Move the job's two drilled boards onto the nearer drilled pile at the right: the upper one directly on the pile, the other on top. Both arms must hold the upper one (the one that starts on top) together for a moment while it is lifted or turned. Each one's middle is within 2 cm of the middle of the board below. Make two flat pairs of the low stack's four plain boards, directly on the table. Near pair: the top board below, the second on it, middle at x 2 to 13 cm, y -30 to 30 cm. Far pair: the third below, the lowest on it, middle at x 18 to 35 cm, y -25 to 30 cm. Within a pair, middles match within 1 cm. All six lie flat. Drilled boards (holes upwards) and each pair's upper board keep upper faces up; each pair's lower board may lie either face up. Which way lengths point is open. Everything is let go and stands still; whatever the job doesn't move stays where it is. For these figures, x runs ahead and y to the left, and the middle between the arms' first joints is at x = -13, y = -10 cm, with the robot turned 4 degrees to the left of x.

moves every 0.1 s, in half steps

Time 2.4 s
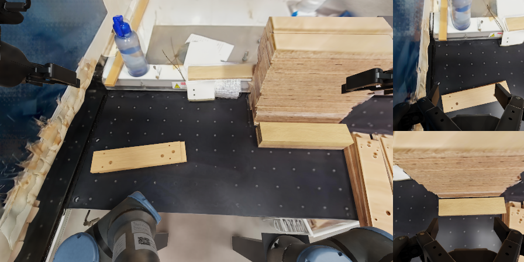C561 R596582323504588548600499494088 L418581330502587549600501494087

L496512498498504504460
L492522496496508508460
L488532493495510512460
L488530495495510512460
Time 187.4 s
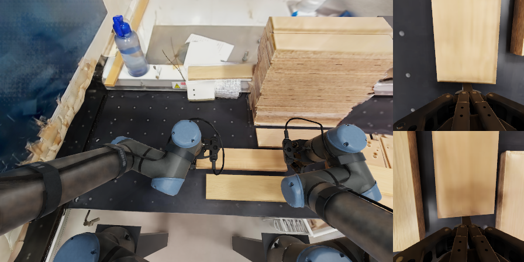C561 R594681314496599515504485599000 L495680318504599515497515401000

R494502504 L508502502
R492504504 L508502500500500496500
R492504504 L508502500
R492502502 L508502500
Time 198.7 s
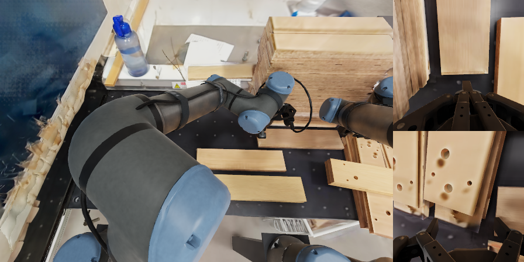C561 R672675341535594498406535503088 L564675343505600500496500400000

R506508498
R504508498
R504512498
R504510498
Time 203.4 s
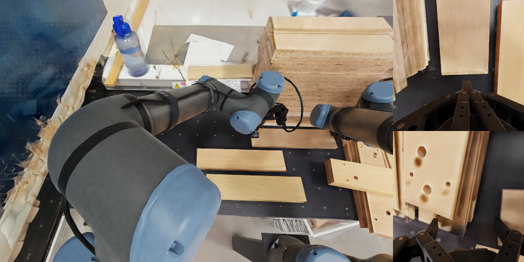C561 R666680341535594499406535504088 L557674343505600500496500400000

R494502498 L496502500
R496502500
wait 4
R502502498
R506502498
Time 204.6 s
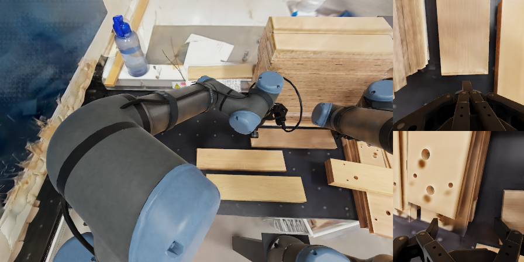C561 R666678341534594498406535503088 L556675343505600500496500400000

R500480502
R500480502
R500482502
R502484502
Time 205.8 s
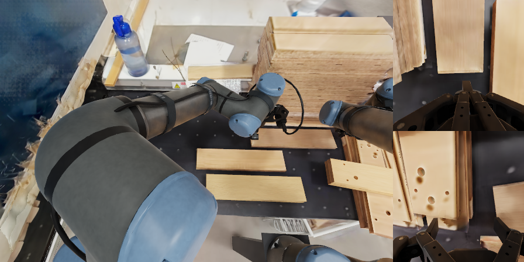C561 R665673338529596501407528524088 L556673341505600501496501400000

R498494496504508502500 L500492494
R498494496504510502500 L500494494
R500494498504508502500 L500494496502500500500
R500494500504506500500 L500496498
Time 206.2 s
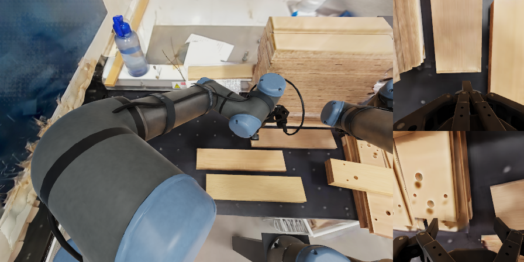C561 R664673338528596501408526529088 L556673340505600502496502400000

L502496500
L500496500
L502494500
L500496500
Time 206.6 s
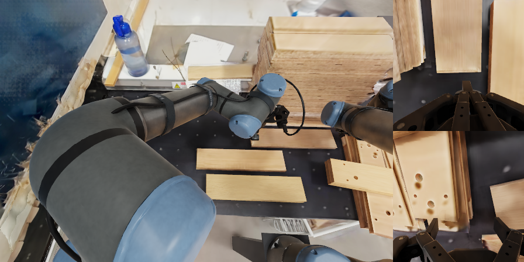C561 R664672338528596501408526530088 L556672340505600502496502400000

hold
hold
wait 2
R496498498506514504460 L500496498502500500500
R492496496512530509460 L500494496504500500500
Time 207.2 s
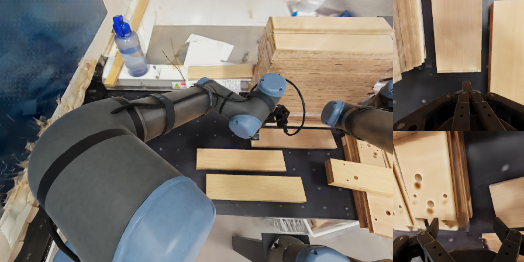C561 R664672338527596502410525535078 L556672340505600503496503400000

R490494493515540513460 L500494494
R490496493515540513460 L500496496504500500500
R490496495513540515460 L500496498504500498500
R490496497513542515460 L500496500506500498500
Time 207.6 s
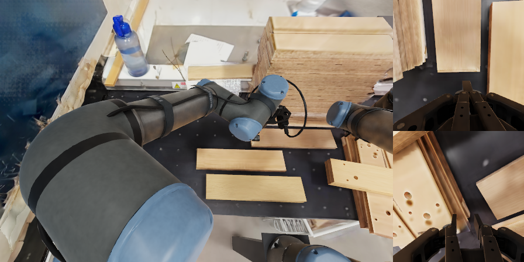C561 R662671337520598506420513559023 L556671340505600506496506400000

R492496500511542515470 L500496502
R492496502511542513485 L500496504504500500500
R492496504511542513495 L500496504
R492496504511542515500 L502496506504500500500
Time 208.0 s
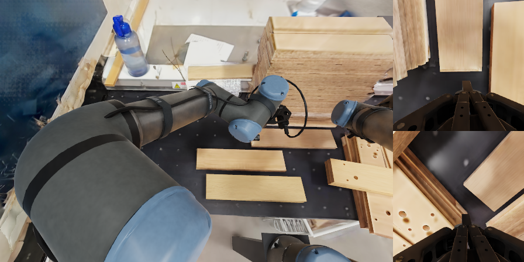C561 R660670338513599508438502579000 L556670341506600508496508400000

R492496506509542515500 L500498504504500500500
R494496506509542517500 L502496506506500500500
R492498504507542516500 L500498504
R492500502507542516500 L502498504504500500500
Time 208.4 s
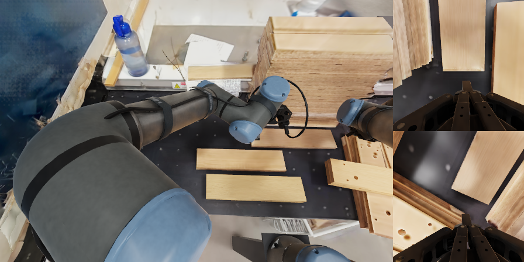C561 R659669339506599512461492592000 L556669342505599511496511401000

R490500503505540516500 L502498506
R492500504505542516500 L502498506506500500500
R494506504503538514500 L500504506
R494510502503532512500 L500508504
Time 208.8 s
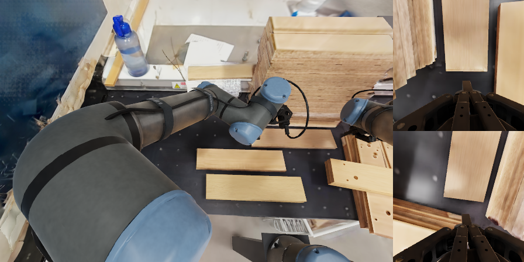C561 R657669339500599514486486598000 L556669343505599514496514401000

R496512502501526512500 L500510504502500500500
R498508502502516508500 L500510502
R498508500500510504500 L498512500
R498508500500504502500 L500512498
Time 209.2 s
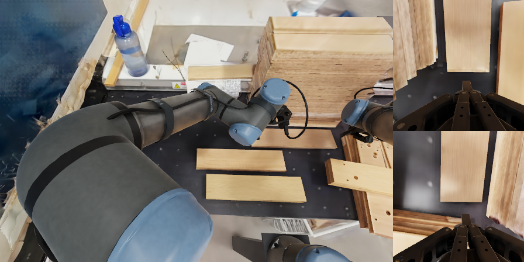C561 R657670340497599515497485599000 L556670343506599515496515401000

R498510498500506502500 L498514498
R498510500 L500512500
R500510500500504502500 L500510500
R500510498500504504500 L500510500
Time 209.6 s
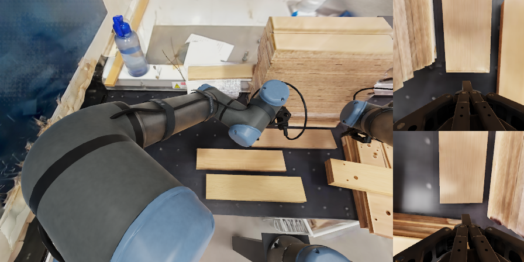C561 R656672340497599516499484599000 L556671343505599515496515401000

R500510500 L500510500
R500508500500504502500 L500510500
R500508500 L498510500
R498508500500504502500 L498510498
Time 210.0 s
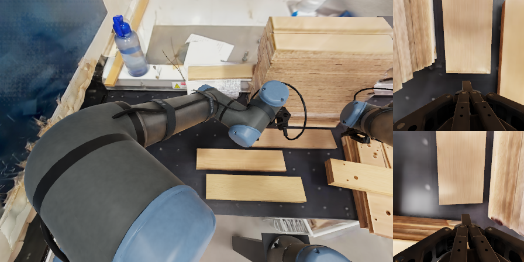C561 R657672340496599516502484599000 L556672344506599515496515401000

R498508498 L498510498
R498508498 L500510498
R500508498500502500500 L500510500
R500510498 L500512500
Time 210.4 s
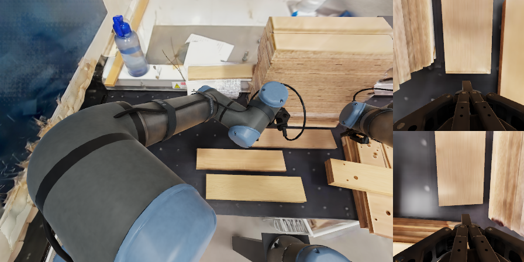C561 R656673340496599516503484599000 L556673344506599515496515401000

R500510498 L500510500
R500508498 L498508498
R500504498 L498506498
R500504498 L498506498
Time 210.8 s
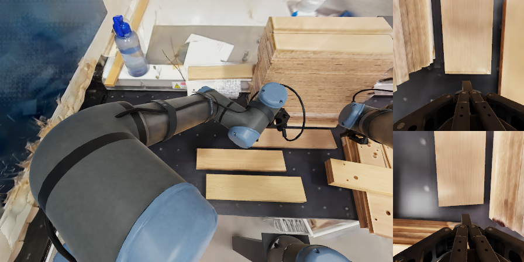C561 R656674340496599516503484599000 L556673343505599515496515401000

hold
hold
hold
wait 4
R500508500 L500508500
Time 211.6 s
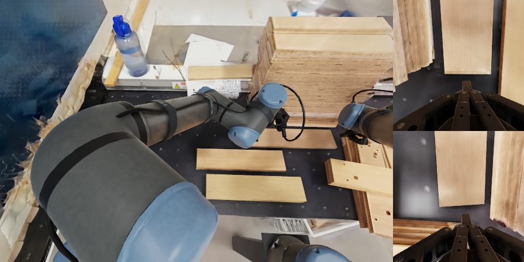C561 R656674340496599516504484599000 L556674343505599515496515401000

R498516502 L500516500502498500500
R498520504 L498520500
R498520504 L498520500
R498518502 L500518500
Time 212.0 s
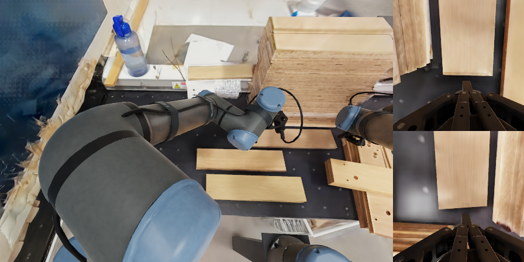C561 R656678340496599516504484599000 L556677343505599516497516401000

R500516502 L500516500
R500514502 L500514500
R500508502 L500510500
R498508502 L500508500
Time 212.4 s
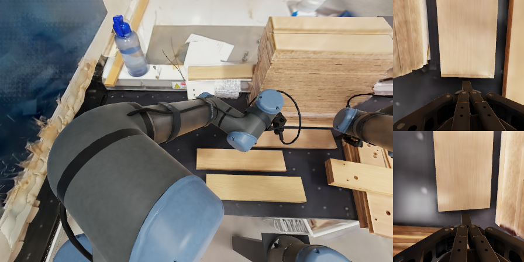C561 R656680340496599516504484599000 L556680344505599516497516401000

R500508502 L500508500
R500510502 L500510500
R500508502 L500510500
R500508502 L500508500
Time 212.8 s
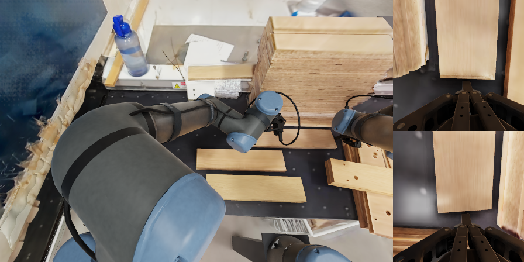C561 R656682340496599516504484599000 L556681344505599516497516401000

R500508502 L500508500
R500506502 L500508500
R500504502 L498506500
R500504502 L500504500
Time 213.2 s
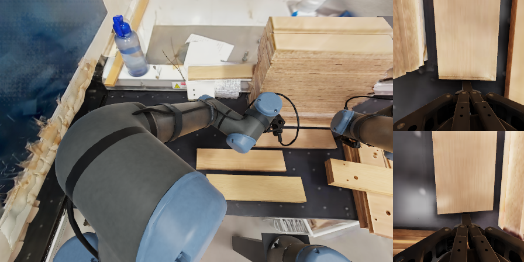C561 R656683340496599516504484599000 L556683344505599516497516401000

R500504502 L500504500
R500506500 L500506500
R500504500
R498502502 L502502500
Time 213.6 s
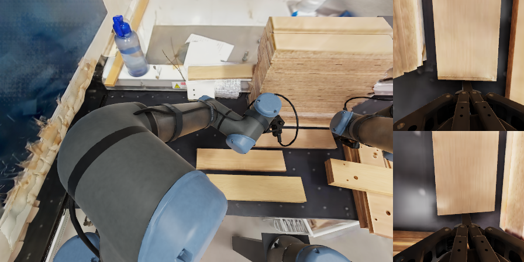C561 R656684340496599516504484599000 L556683344505599516497516401000

R496500502 L504500500
R494500502 L506500500
R494498502 L508498500
R494496504 L508498500
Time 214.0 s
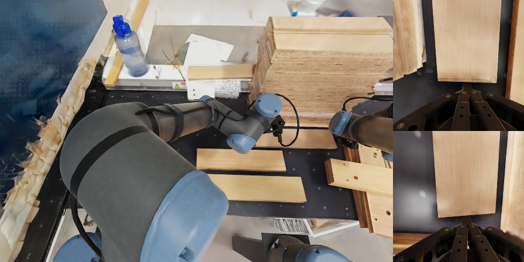C561 R655684340496599516504484599000 L557684344505599516497516401000

R494496504 L508498500
R494498502 L504498498
R496498502 L504498500
R496496502 L504498498
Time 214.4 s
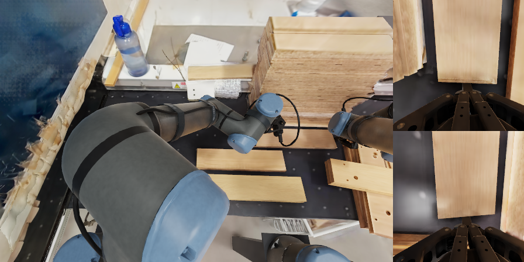C561 R655684340496599516504484599000 L557684344505599516497516401000

R496496504 L504498498
R496496504 L504498498
R496498504 L504498498
R498498504 L504498498
R498498504 L504498498
R496498504 L504498498
R496498504 L504498498
R496498504 L504498498
R496498504 L504498498
R496498504 L504498498
R496498504 L504498498
R494498504 L506498498
R492498504 L508498498
R492486504 L508486498
R492476504 L510476499
R494466504 L510464499
R494466506 L510460501
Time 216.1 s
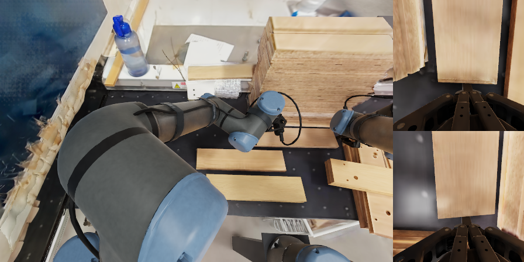C561 R655681340496599516504484599000 L557681343504599515497515401000

R494476504 L510470501
R494488504 L510482501
R494496504 L510490501
R494498504 L510490501
R494498504 L510490501
R494498504 L510490501
R494498504 L510490501
R494498504 L510490501
R494498504 L510490499
R494498504 L510490499
R494498504 L510490501
R494498504 L510490501
R494498504 L510490499
R484490501 L502484496
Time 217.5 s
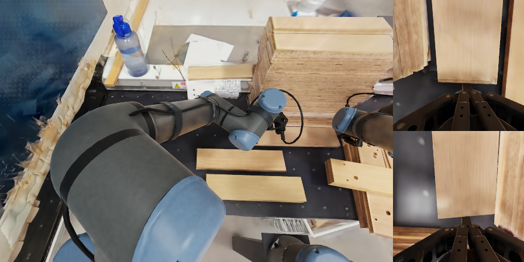C561 R655679340496599516504484599000 L557679343504599515497515401000

R476484497 L492476492
R466480492 L485474489
R464484492 L483476487
R462488492500500504500 L481482487
